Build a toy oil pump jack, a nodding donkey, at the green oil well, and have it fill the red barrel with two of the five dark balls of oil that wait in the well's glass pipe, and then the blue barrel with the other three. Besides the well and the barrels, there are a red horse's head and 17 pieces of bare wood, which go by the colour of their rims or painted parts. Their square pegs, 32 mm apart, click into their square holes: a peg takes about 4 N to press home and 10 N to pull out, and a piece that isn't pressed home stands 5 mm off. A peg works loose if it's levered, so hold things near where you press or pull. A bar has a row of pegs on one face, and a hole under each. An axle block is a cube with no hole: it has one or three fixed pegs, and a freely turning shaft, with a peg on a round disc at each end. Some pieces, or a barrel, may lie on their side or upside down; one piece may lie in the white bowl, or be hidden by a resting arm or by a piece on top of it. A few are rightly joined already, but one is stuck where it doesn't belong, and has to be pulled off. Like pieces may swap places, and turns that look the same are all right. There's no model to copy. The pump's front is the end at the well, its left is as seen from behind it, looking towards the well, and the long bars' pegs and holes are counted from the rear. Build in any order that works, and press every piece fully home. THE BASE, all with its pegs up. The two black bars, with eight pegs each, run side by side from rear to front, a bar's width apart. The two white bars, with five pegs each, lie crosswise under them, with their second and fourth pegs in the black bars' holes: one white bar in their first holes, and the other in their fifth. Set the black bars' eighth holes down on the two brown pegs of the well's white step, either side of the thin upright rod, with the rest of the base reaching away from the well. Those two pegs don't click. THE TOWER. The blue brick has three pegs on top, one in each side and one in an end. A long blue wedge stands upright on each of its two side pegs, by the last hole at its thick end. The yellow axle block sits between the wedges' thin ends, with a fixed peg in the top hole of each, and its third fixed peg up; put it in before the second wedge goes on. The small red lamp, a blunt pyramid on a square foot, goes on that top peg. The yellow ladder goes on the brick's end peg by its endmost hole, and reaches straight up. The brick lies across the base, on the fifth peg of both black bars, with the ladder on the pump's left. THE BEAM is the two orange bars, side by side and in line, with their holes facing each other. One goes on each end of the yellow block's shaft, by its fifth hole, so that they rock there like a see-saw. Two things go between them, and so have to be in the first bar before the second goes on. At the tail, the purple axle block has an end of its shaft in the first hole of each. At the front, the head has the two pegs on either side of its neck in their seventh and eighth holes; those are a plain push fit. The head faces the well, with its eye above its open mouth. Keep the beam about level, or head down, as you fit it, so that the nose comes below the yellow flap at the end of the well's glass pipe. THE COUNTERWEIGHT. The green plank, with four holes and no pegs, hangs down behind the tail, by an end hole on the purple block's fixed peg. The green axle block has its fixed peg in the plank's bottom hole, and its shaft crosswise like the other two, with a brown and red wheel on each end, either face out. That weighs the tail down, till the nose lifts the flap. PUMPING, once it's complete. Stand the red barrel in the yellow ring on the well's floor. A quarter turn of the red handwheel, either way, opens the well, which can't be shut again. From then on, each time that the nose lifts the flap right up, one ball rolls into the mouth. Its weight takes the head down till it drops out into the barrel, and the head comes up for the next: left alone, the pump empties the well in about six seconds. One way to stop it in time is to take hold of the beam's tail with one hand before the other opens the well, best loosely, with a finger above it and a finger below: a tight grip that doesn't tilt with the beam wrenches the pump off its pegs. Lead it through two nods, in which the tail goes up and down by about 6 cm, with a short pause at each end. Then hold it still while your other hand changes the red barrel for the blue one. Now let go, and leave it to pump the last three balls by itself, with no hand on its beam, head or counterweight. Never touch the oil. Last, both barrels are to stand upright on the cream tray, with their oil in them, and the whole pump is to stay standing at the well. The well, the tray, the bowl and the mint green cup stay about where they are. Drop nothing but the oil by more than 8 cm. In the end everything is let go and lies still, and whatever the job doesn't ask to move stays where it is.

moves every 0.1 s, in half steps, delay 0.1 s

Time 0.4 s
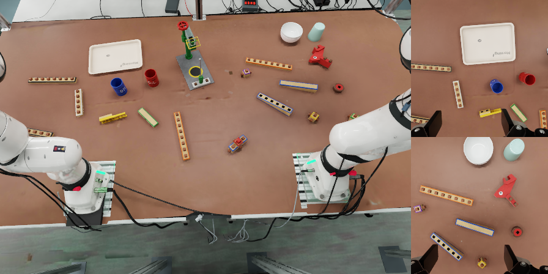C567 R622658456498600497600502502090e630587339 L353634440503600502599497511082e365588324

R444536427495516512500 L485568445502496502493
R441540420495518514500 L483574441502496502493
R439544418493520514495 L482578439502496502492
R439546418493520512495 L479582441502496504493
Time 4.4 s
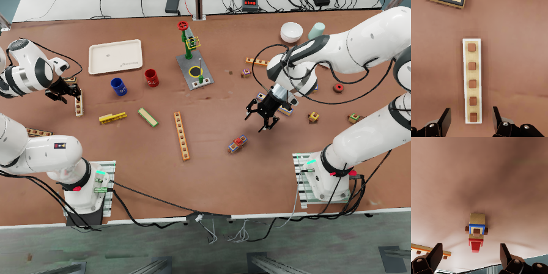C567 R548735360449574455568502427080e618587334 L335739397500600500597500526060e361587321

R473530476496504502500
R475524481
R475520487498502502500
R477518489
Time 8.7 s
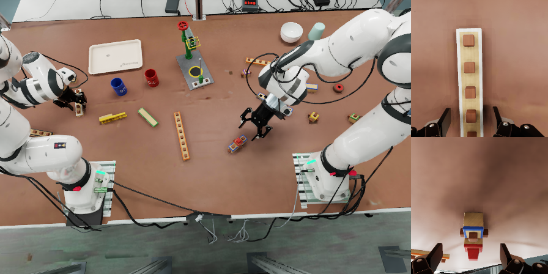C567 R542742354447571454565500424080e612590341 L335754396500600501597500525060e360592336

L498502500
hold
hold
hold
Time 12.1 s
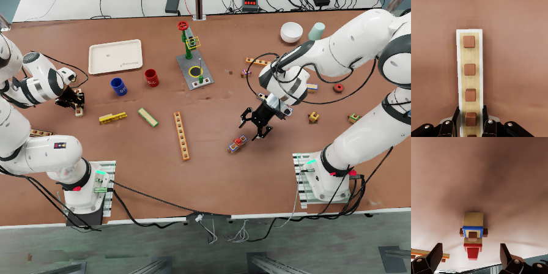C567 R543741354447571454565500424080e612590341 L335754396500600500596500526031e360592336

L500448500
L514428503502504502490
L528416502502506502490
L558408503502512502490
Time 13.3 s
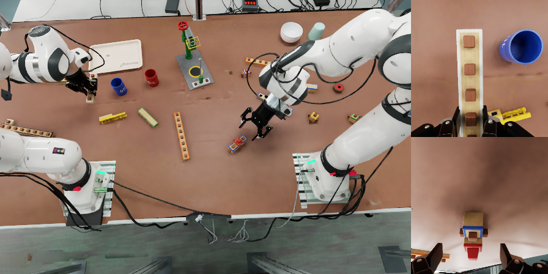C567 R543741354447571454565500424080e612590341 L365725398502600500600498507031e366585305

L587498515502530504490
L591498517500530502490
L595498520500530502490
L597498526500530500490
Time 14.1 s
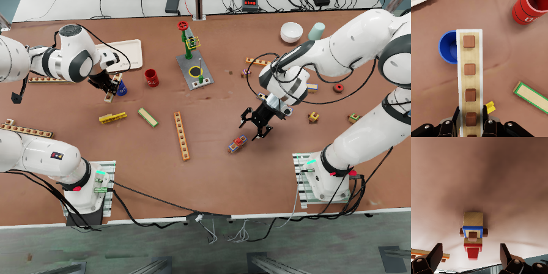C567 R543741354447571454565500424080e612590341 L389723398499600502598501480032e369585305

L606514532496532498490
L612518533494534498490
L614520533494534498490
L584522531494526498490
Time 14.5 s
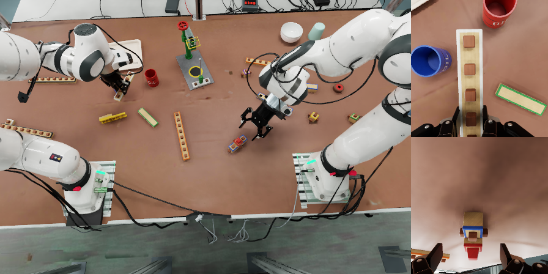C567 R543741354447571454565500424080e612590341 L402722399499600503594502467032e371586307

L586522531494526498490
L588522531494528498490
L602522530494532498490
L584522529494524498490
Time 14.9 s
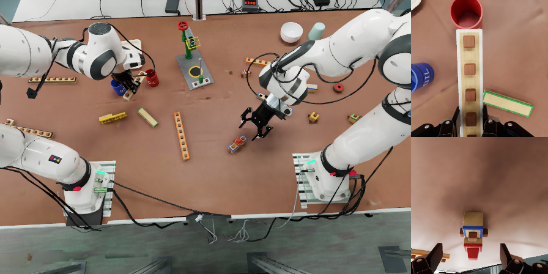C567 R543741354447571454565500424080e612590341 L413722400499600503590502456032e374586311

L591522527494526500490
L594524530494528500490
L604522530494532500490
L612524533494534500490
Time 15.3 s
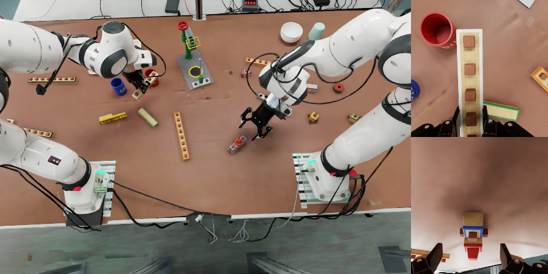C567 R543741354447571454565500424080e612590341 L425722401500600503584501446032e377587315

L616526533494536500490
L616528535496538502490
L584528535496528502490
L584528535496528502490
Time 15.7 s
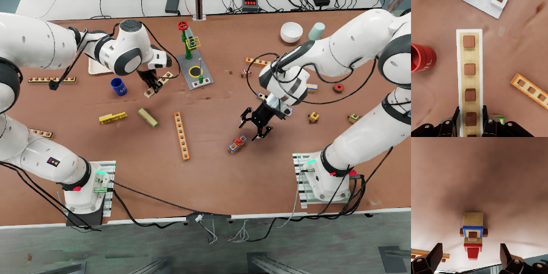C567 R543741354447571454565500424080e612590341 L439721402501600502575501434031e381588321

L588528535496530502490
L602526534498534502490
L584528531498528502490
L590534529496528502490
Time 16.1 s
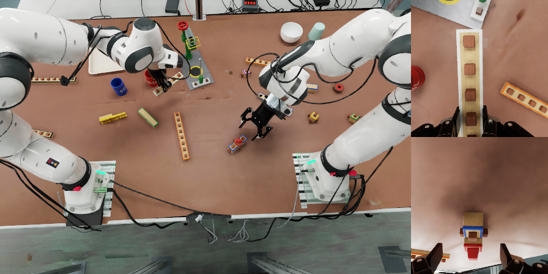C567 R543741354447571454565500424080e612590341 L450721403501600501567501426031e384590326

L592538531496530502490
L600540534496532502490
L608554534496530500490
L610568532496530500490
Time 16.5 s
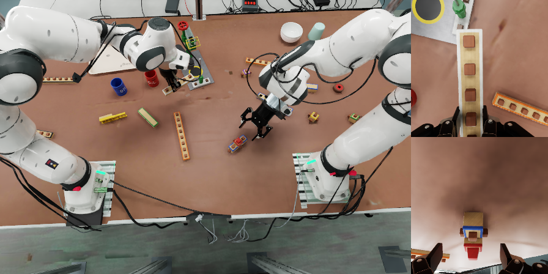C567 R543741354447571454565500424080e612590341 L461722404500600501558501419031e389593331

L604576532496526500490
L598588532496524500490
L594596532496522500490
L592598531498520500490
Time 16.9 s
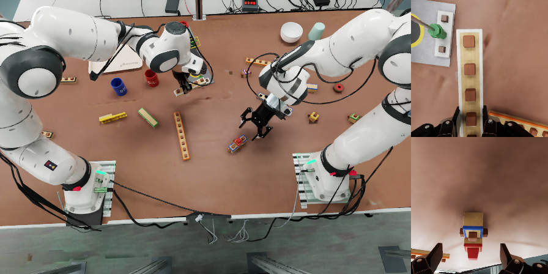C567 R543741354447571454565500424080e612590341 L473728405500600501549501413031e395599339

L574584530498516500490
L568580530498514498490
L562572532500512498490
L556568531500510498490
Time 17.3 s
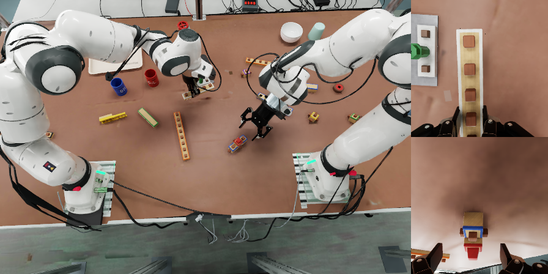C567 R543741354447571454565500424080e612590341 L482736405499600500544500410031e402605345

L552564529500510498490
L549562527500508498490
L543558527500508498490
L537554524500508498490
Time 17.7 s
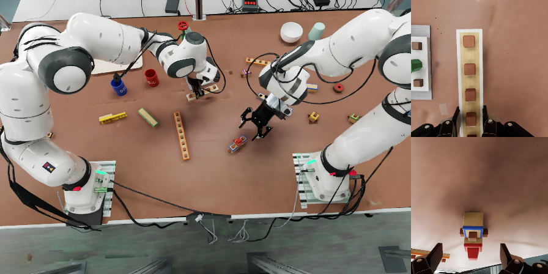C567 R543741354447571454565500424080e612590341 L486740406499600499541500409031e405609348

L535552524500508498490
L533552524500508498490
L533552524500508498490
L531552524500508498490
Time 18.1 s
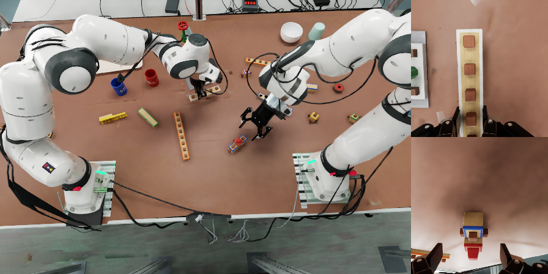C567 R543741354447571454565500424080e612590341 L489742407499600499540500408031e407611349

L527548522500506498490
L523546521500506498490
L521542521
L519540521
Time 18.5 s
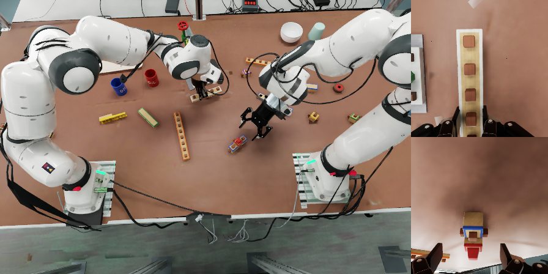C567 R543741354447571454565500424080e612590341 L490743407499600499540500408032e408613350

L519538521
L519538521
L517538517
L511536511
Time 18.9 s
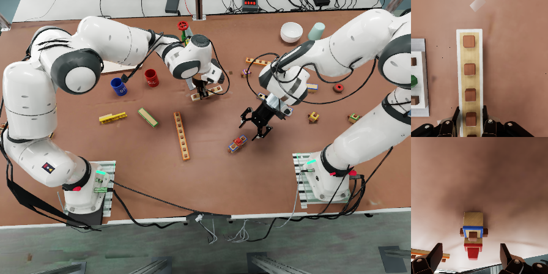C567 R543741354447571454565500424080e612590341 L491744409500600500538500408031e408614351

L506530502
L502518498
L498504498
L496492498
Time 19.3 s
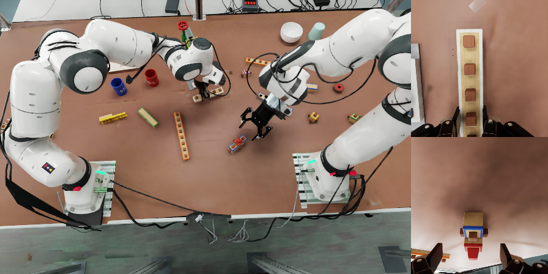C567 R543741354447571454565500424080e612590341 L493750410500600499537499407031e410618354

L496488498
L494488496
L494490496
L492492494
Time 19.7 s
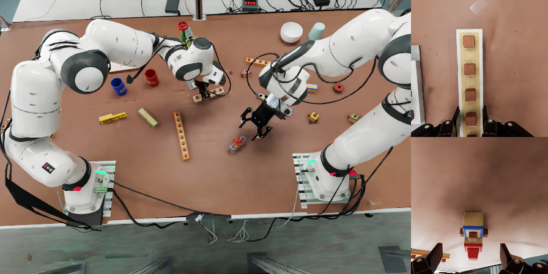C567 R543741354447571454565500424080e612590341 L493749410500600500537499407031e410618354

L492492494
L492492494
L492494494
L490496493
L490498493
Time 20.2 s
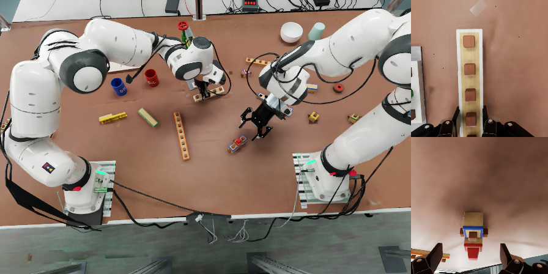C567 R543741354447571454565500424080e612590341 L494748410501600500537499407032e410618354

L494500496
L496500498
L500502498
hold
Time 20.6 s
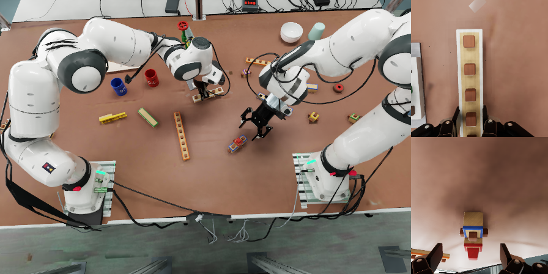C567 R543741354447571454565500424080e612590341 L492748409500600499537499407032e409617353

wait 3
L500502500
L500504500
L500508500
L500510500
L500512500
L500512500
L502512502
L502512504
L504514504
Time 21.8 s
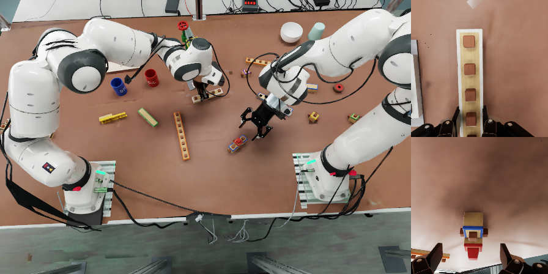C567 R543741354447571454565500424080e612590341 L492749409500600499537499407031e409617353

L504514504
L504516506
L506516506
L506518506
L506518506
L506520508
L508520508
L508522508
L509522511
L509524511
L509524511
L509526511
L509526511
L511526511
L511526513
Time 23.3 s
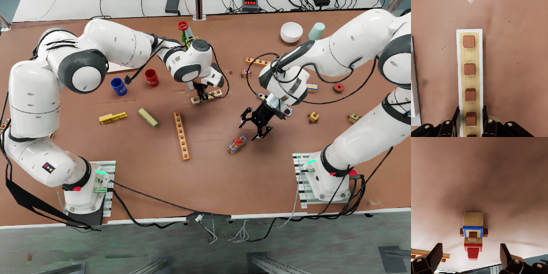C567 R543741354447571454565500424080e612590341 L491750408499600498537499407031e410617353

L511528513
L511528513
L511528513
L513526513
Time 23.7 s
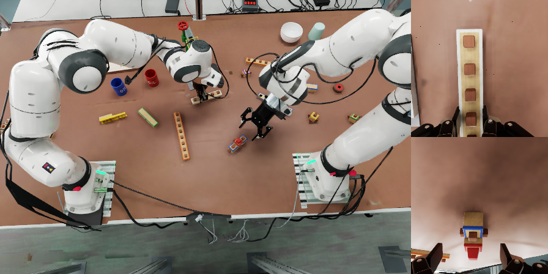C567 R543741354447571454565500424080e612590341 L491751408499600498537499407031e410617354

L513524513
L513522513
L513522513
L511520511
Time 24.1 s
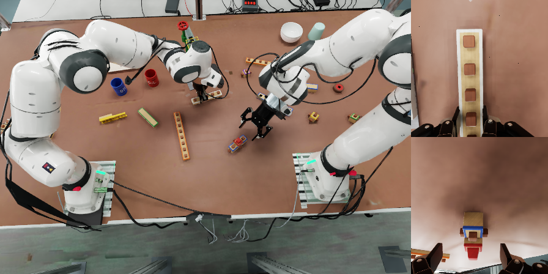C567 R543741354447571454565500424080e612590341 L491752408499600499537499407031e410618354

L510514509
L510506507
L508500506
L506498504
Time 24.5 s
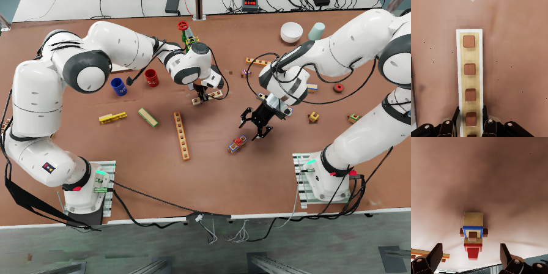C567 R543741354447571454565500424080e612590341 L492754409500600499537499407032e411620355

hold
hold
L496498498
L496498498
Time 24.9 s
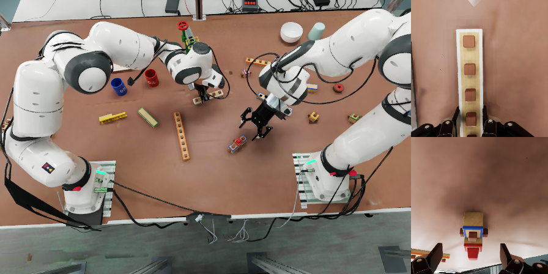C567 R543741354447571454565500424080e612590341 L493754410501600500537499407032e411620355

L496498498
L496498498
L496498498
L496498498
L496498498
L498498498
L498498498500500502514
L498498498500500500513
L500498500500500500513
L500498500500500500508
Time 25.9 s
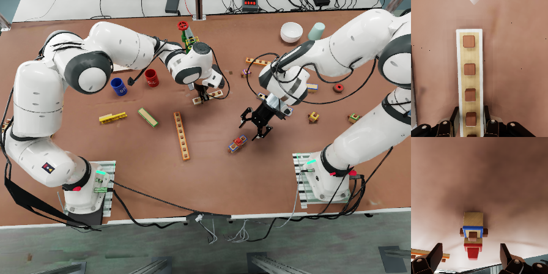C567 R543741354447571454565500424080e612590341 L492754409500600499537500407041e411620355

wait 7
L500490500
R500500500498500502500 L500484500
L500464500
L500444498
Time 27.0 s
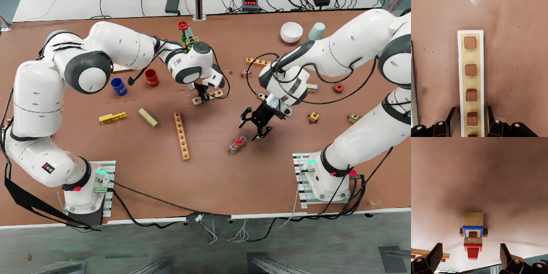C567 R543741353447571454565500424080e612590341 L492754410500600500538500407045e411620355

L492426500
L486416501
L461420510498502498500
L439432518
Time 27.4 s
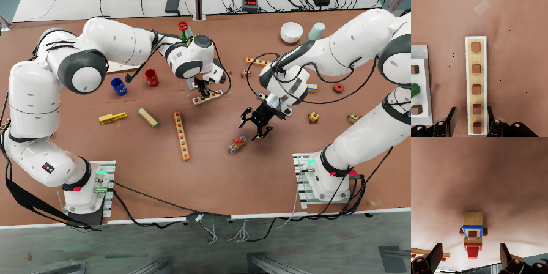C567 R543741353447571454565499424080e613590341 L492745412499600501538502407045e409616353

L437454512496506496500
L425468514494508496500
L421476511494508496500
L417476513494510496500
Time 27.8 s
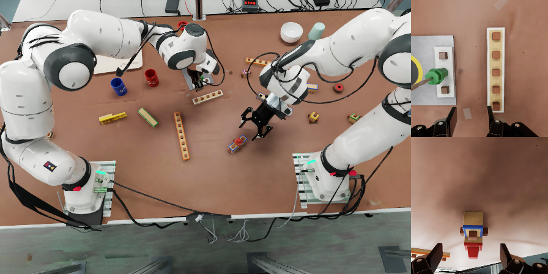C567 R543741354446570454565499424080e613590341 L484737418498600503537504407045e404611351

L438480504494508496500
L438478506494508494500
L435476508494508494500
L427474514494510494500
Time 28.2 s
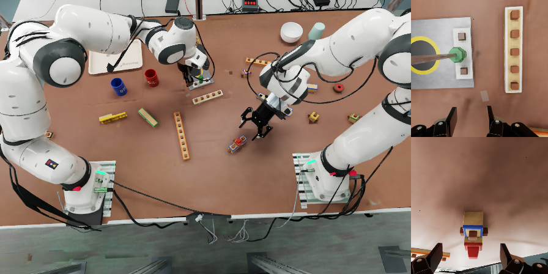C567 R543741354446570454565499424080e613590341 L473735423496600503534504406045e399608351

L442478507494508494500
L437476508494508494505
L433476508494508494505
L425474514494508494505
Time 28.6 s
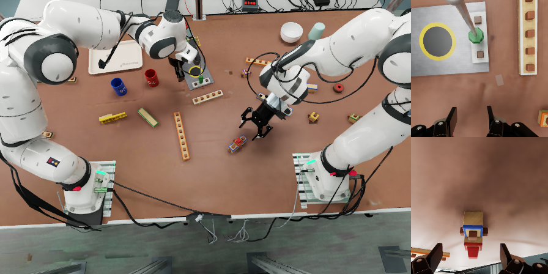C567 R543741354446570453565500424080e613590341 L463732428496600503532505405047e394605351

L440478506494506494500
L435478508494506494500
L431476510494508494500
L423474516494510494500
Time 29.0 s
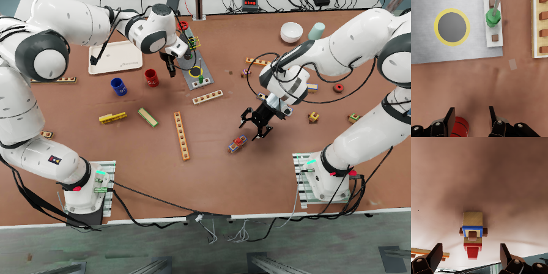C567 R543741353446570453565499424080e612590342 L453729433496600503530504405050e390603350

L439478508494508494500
L435476510494508494500
L433476510494508494500
L425474514496508496500
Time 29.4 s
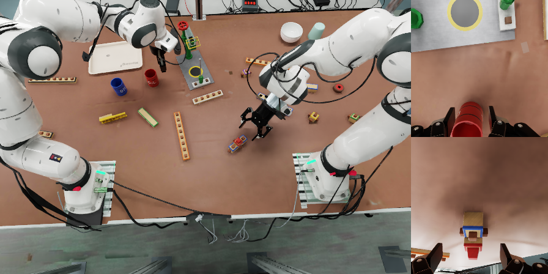C567 R543741354446570453565499424080e612590342 L443726439496600503527504404050e386602349

L442480507496506494500
L436480502496508494500
L432480498494508494500
L420478497494508494500
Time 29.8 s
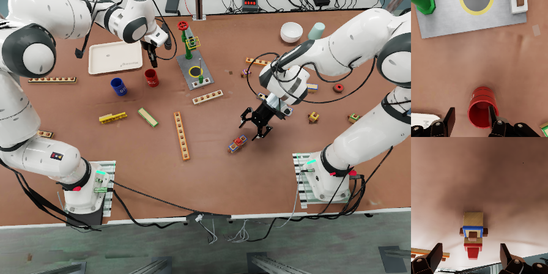C567 R543741354446570453565499424080e612590342 L432723443495600503524504403050e383600349

L438482492496506494500
L435482486496508494505
L431484480496508494505
L419484479496508494505
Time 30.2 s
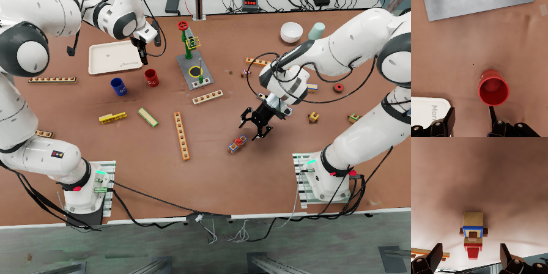C567 R543741354446570453565499424080e612590342 L421721446494600503522504403052e379599347

L435486478496506492500
L431484480496508492500
L429484478498508492500
L419484479498508492500
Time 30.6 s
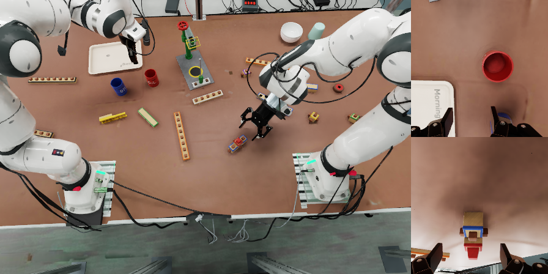C567 R543741354446570453565499424080e612590342 L409719445493600502520503402055e376597344

L437486480498506492500
L435486480500508492500
L433486482500508492500
L423486481500508492500
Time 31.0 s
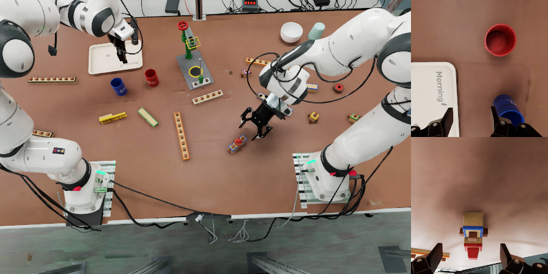C567 R543741354446570453565499424080e612590342 L397718445492600501518502402055e373595341

L441488483501508490500
L437486484501508490500
L433486484500508492500
L423486485502508492500
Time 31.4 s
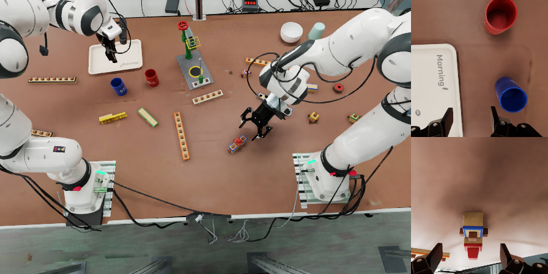C567 R543741354446570453565499424080e612590342 L386716444492600500515502401055e371593339

L443488485502506492500
L439488484503508490500
L437488482503508490500
L425486484503508490500
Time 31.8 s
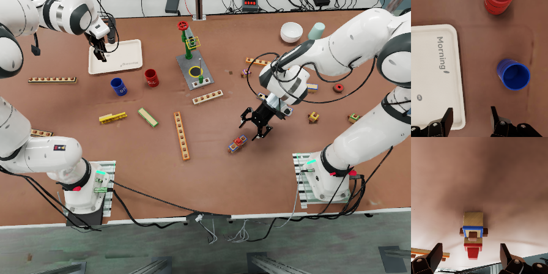C567 R543741354446570453565499424080e612590342 L374714444492600500513501401055e369592337

L443488485502508492500
L441490479502508492500
L440492470502508492500
L430494464502508492500
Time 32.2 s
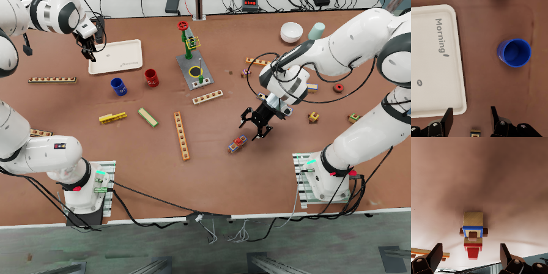C567 R543741354446570453565499424080e612590342 L362713443491600500511501401055e367592335

L450494469503508490500
L448496463505508490500
L446498457505508490500
L439500448504508492500
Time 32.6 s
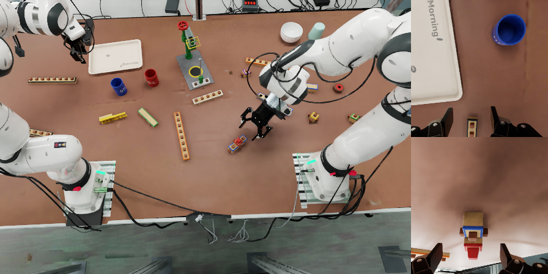C567 R543741354446570453565499424080e612590342 L352712439491600499508499400055e365591333

L452498457504506492500
L451498455506506492500
L449498453506508492500
L439498448506510492500
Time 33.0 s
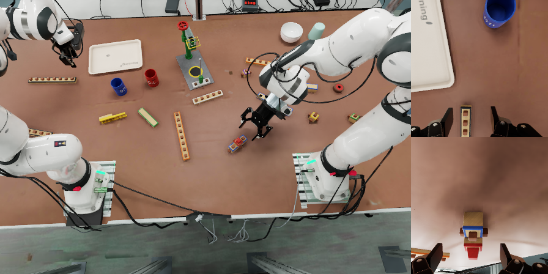C567 R543741354446570453565499424080e612590342 L341713434491600498506499400055e363589329

L453498455506508492500
L449498455506508492500
L447498453506508492500
L439498450506508492500
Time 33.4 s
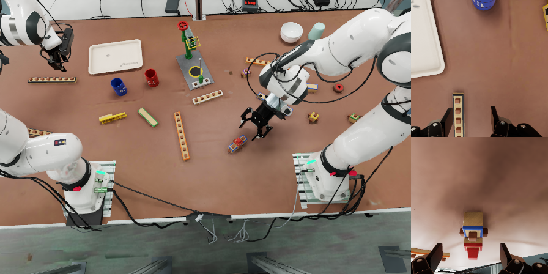C567 R543741354446570453565499424080e612590342 L331713428491600498504498400055e362589326

L454498459506506492500
L450498459506508492500
L448498457506508492500
L439500452506508492500
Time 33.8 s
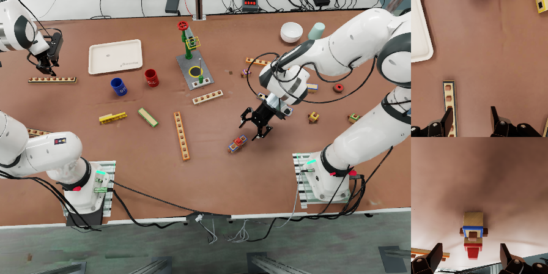C567 R543741354446570453565499424080e612590342 L321713422491600497502497400055e361588323

L454500461508508494500
L455504455508508494500
L457508449508508494500
L449510441506508494500
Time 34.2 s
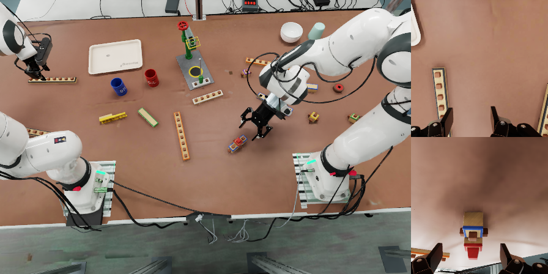C567 R543741354446570453565499424080e612590342 L311714416492600497499497400055e359588321

L448518431506508494500
L450524427508510494500
L454528423508510496500
L475520444508508496500
